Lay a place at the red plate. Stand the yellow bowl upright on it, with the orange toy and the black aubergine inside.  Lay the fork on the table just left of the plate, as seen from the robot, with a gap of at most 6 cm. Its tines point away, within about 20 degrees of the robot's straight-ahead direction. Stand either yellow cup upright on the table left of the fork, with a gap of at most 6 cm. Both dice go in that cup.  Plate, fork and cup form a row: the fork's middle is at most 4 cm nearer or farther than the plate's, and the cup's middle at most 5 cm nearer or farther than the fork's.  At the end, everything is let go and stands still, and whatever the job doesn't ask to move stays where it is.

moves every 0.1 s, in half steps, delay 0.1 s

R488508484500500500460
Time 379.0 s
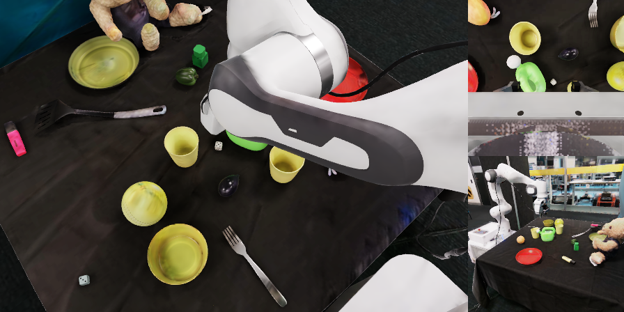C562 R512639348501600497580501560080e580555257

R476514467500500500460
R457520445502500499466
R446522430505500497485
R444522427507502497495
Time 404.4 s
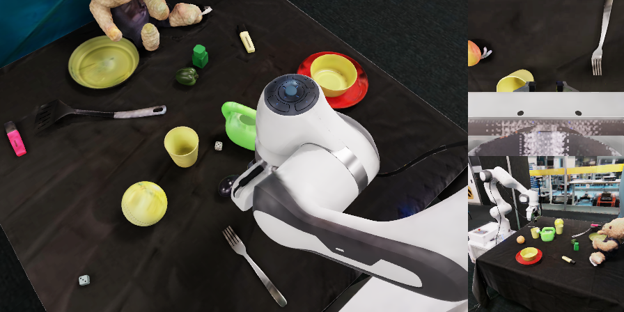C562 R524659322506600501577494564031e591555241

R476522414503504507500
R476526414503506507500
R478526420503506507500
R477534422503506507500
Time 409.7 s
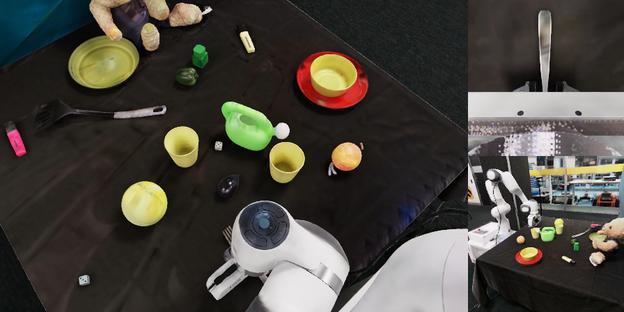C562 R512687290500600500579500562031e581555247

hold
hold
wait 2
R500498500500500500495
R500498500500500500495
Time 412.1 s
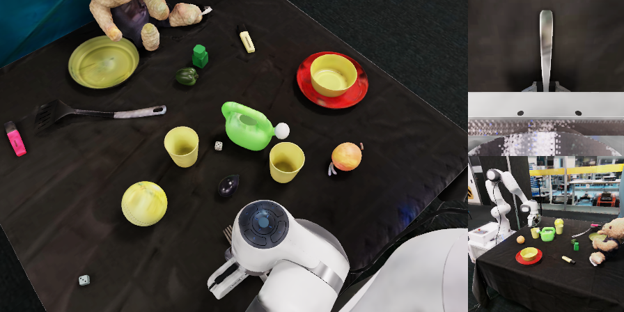C562 R513686290501600500579499562010e583555245

R534364515
R543354526
R551360543502496504500
R554370559502494504500
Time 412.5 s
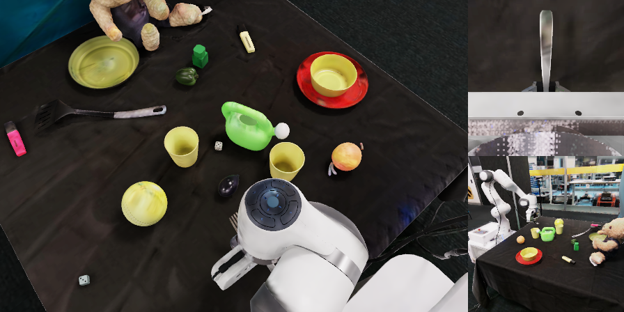C562 R517669293503600500580498560010e597557234

R553386577501494502500
R552400588498494501500
R545422592498494501500
R536438591497494499500
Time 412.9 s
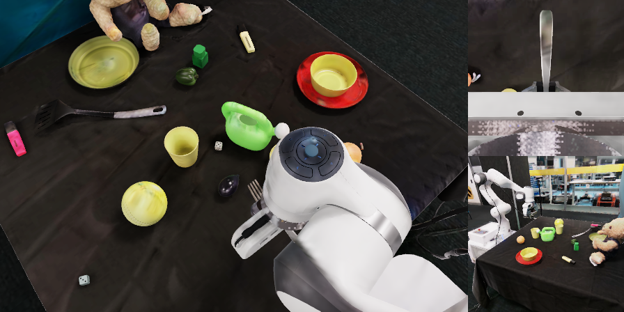C562 R525653304502600503580496560010e606560226

R529450581496492500500
R525460583496492500500
R521468587495492498500
R518476591495494498500
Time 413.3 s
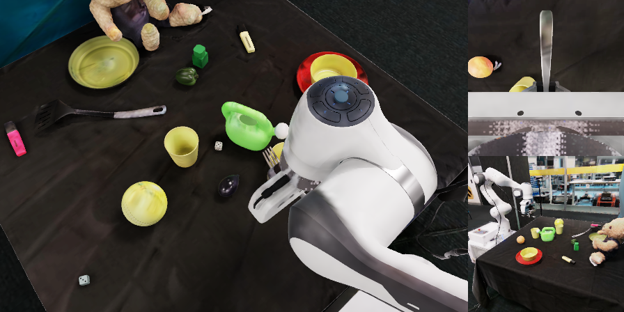C562 R532644315502600505580495560010e605560226

R516484596494494496500
R515490603494494496500
R514494602494492496500
R514498606494492496500
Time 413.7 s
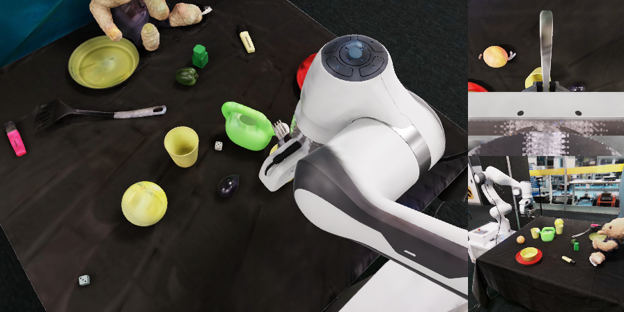C562 R536641327503600506580494560010e602558230

R513502609494492496500
R512506607494494496500
R511512610495494498500
R508518613497492497500
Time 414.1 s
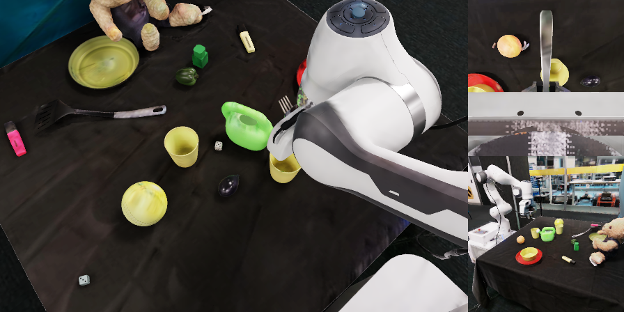C562 R540640340504600505580494560010e596556239

R506522609497492497500
R506528609498492496500
R505534612499492498500
R504536608499492498500
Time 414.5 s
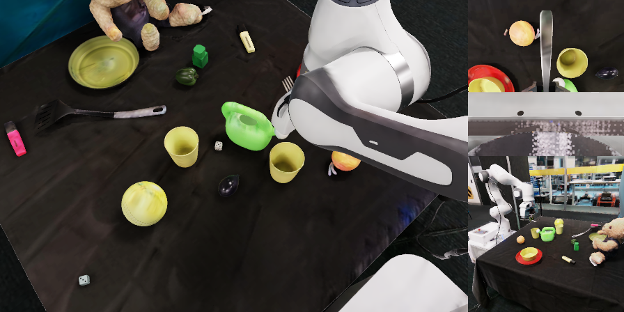C562 R542642354505600505579493560010e590555249

R504542608499494498500
R501548607497494499500
R499550602497494499500
R495560599497494499500
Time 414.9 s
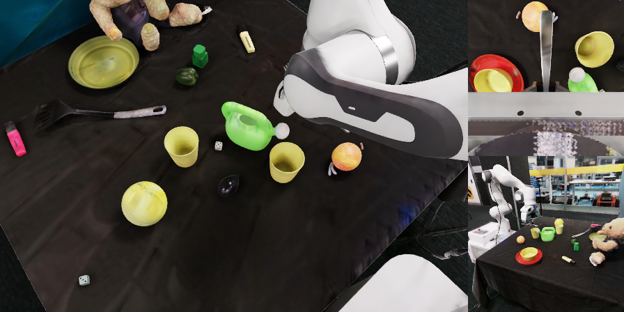C562 R545647367507600506579491561010e584556259

R490566597498494501500
R487568592496494502500
R485578586497494503500
R480584582495496504500
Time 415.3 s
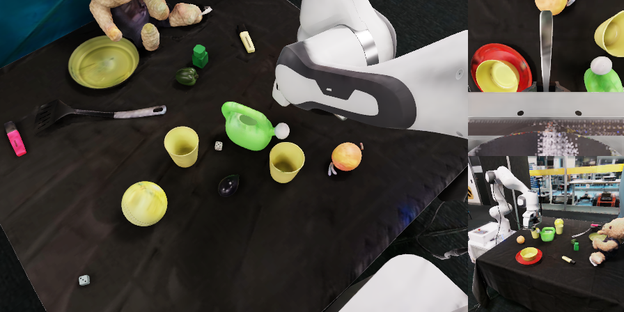C562 R546655378510599507578488561010e578559270

R480584575495496504500
R476592566497496503500
R473594561498496505500
R472592553498496505500
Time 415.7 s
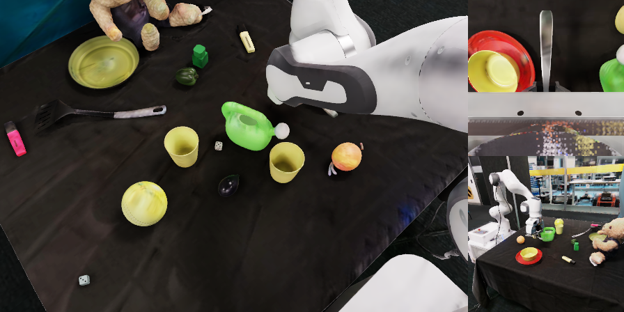C562 R545666386511599507578487561010e572563281

R476568540496496506500
R477560531496496506500
R477552526497496508500
R475548522497496508500
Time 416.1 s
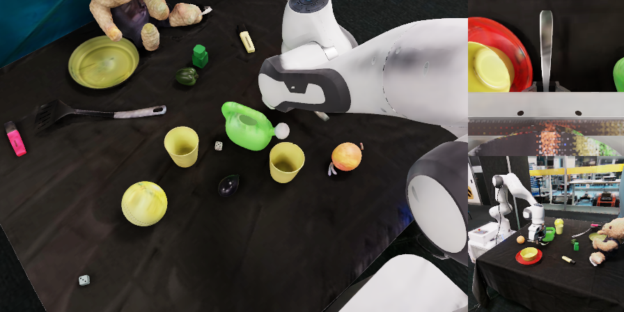C562 R543675390512599507578487561010e567568288

R478542519497496508500
R479540516497496508500
R483538515497496508500
R483538515497496508500
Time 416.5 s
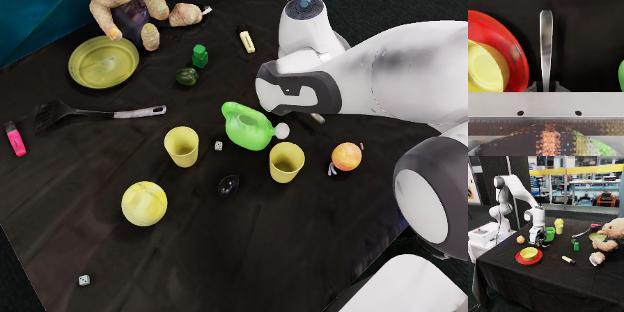C562 R542680391511599507578487562010e566570290

R484532514497496508500
R486532513499496507500
R486532513499496507500
R486534513496496506500
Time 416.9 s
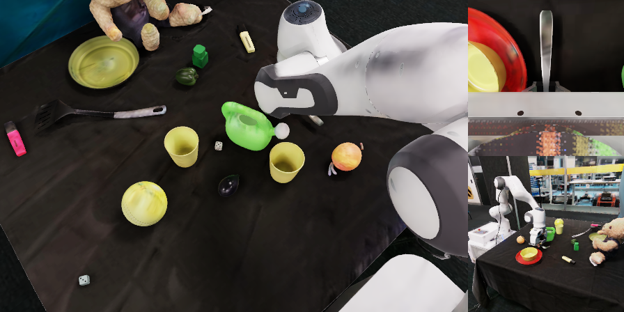C562 R542682391511599507578487562010e565571291

R487532510496496506500
R487526510496496506500
R486522513497496508500
R486518513499496507500
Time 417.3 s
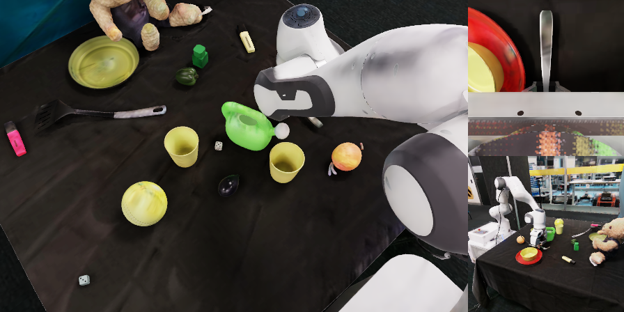C562 R542684391512599507577487562010e565572292

R486516513499496507500
R488518512497496508500
R489516510498498505500
R493512510
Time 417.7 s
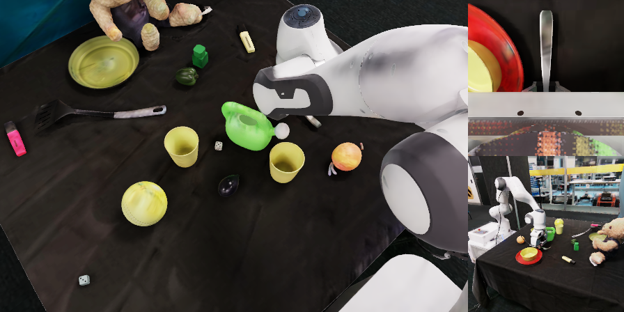C562 R541685392509599507577489563010e564572293

R496508506
hold
hold
R499494498
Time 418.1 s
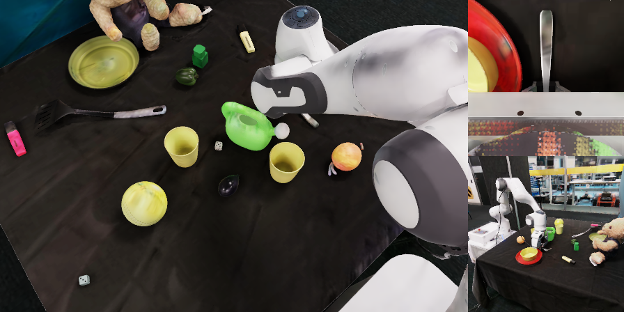C562 R540687393509599506577489563010e563574295

R500494496
R500496496
R500496496
R500496496
R500496496
R500496496
R500496496
R500496496498500501514
R502496495498500501513
R502496495498500501507
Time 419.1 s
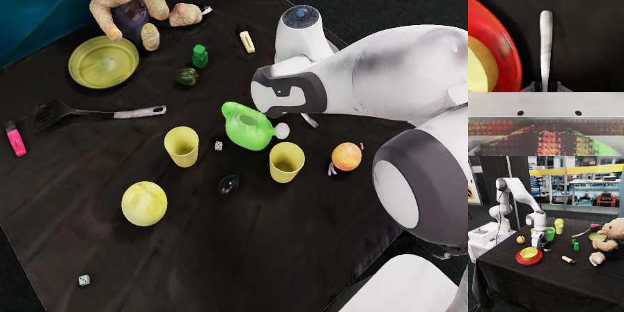C562 R540687393508599507577489563018e563574295

R502498495
R502498495
R502500495
R503478497
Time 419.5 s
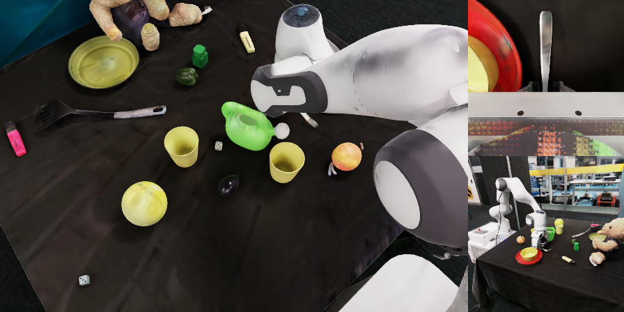C562 R540686393508599506577490563022e564573294

R503458497
R495420494
R489388490
R465380472501510502500
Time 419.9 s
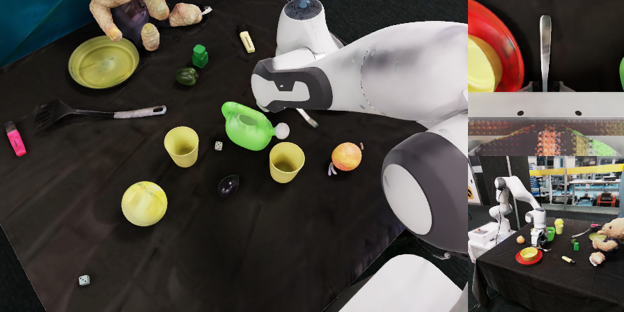C562 R539680392507600505577491563022e565571291

R440382457500520504500
R427408448500528504500
R422434446499532503500
R427454448499532503500
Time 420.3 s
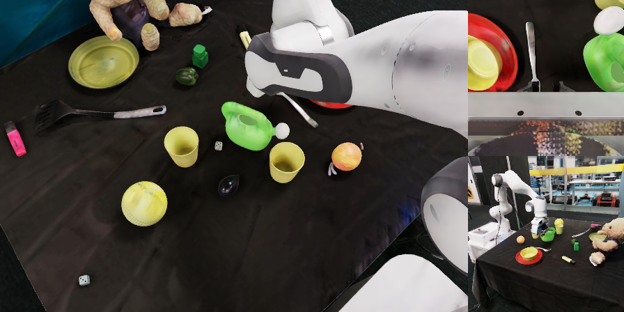C562 R532662387504600504582495557022e569565282

R432468448499532503500
R434472449500532504500
R434474447498532505500
R432474443499534507505
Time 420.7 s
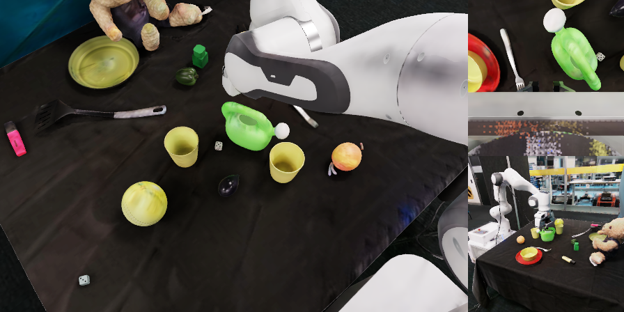C562 R520656379502600502589498545022e569562277

R429476442499534507505
R429478442499534507500
R428484441498534505500
R428490439498534505500
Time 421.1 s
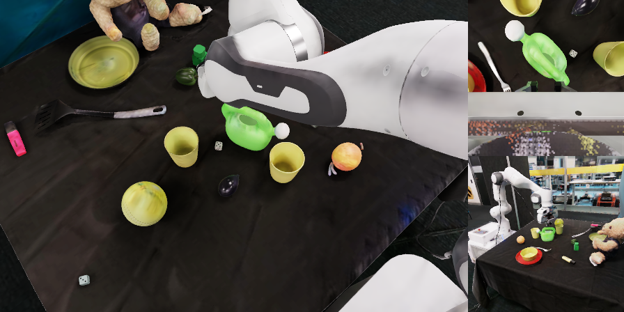C562 R509651371498600500595502532026e569561274

R428494441498534505500
R427504441499534507500
R427514443499534507500
R429520447499534507500
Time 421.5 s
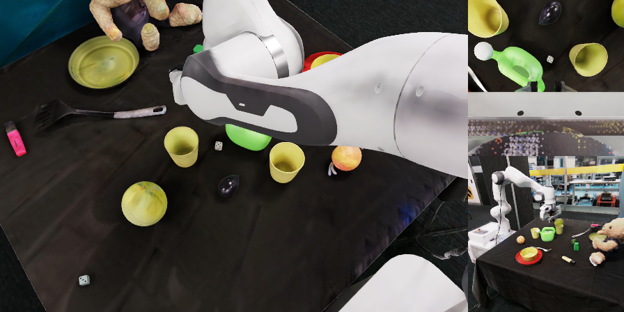C562 R497650361494600499598506518026e568560271

R439536458501530506500
R450544468501524506500
R462550480502520504500
R469550490502518504500
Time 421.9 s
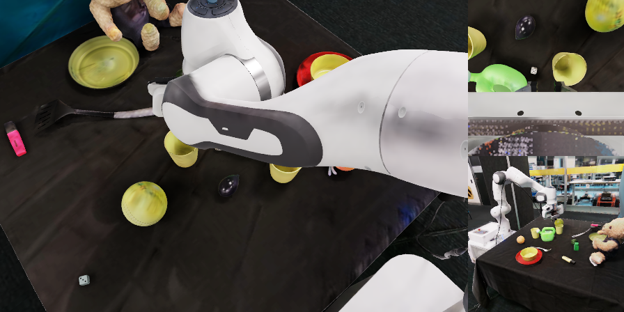C562 R489653353491600498599509507026e567560270

R472548496502516504500
R476538500503514501500
R480536505503512501500
R481534507503510501500
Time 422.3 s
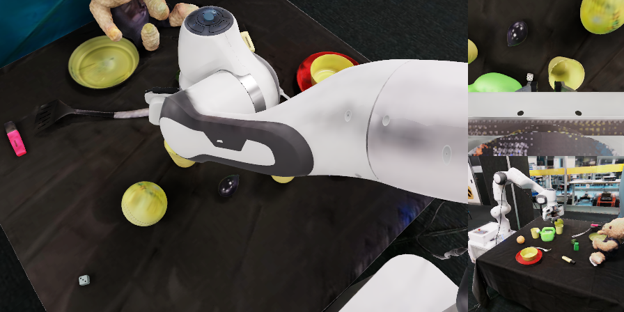C562 R486657351490599498599510503026e565561270

R484536508503508501500
R484538508503508501500
R484540508502508499500
R484538508502508499500
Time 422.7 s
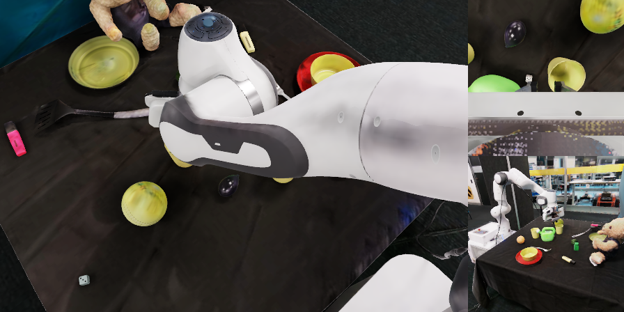C562 R486660351489599498599511502026e564561271

R484532508502506499500
R484526508503506501500
R484520508503506501500
R485518507504506500500
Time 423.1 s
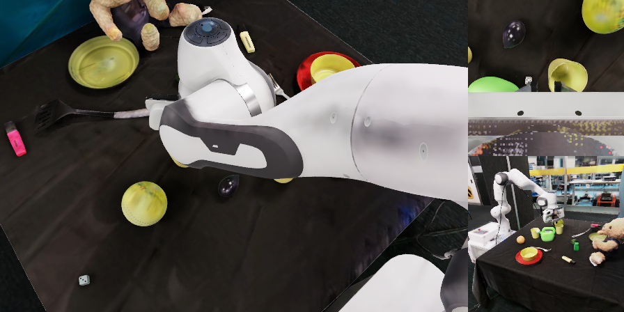C562 R486662351490599498599510502026e563562272

R485518507504506500500
R485518507504506500500
R490516507502506499500
R494512507
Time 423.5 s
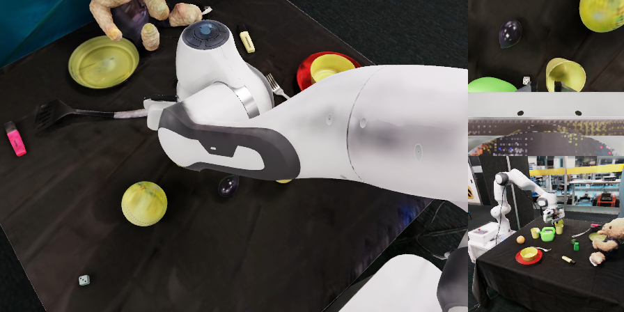C562 R484663351489599499599511500026e563562272

R499506507
R502500508
R501494506
R500494504
